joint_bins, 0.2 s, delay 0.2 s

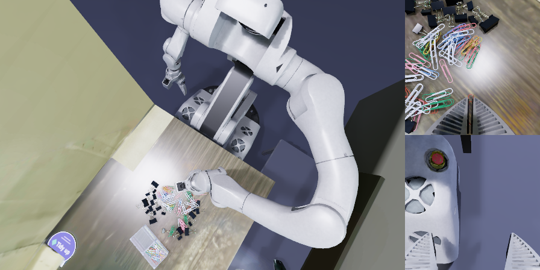R joints -114 -7 12 -117 3 -49 11, -17 -331 -233, 9 0 -100, 1 -100 0, 119. L joints -47 44 131 -122 -115 27 36, 417 70 16, 24 -21 -95, -67 -74 0, 5. Base. Camera 343 104 1047, -15 -10 -98, -55 83 0

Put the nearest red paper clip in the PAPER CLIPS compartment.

128 128 128 128 128 128 128 253 118 129 125 127 119 136 126 8 128 128 128
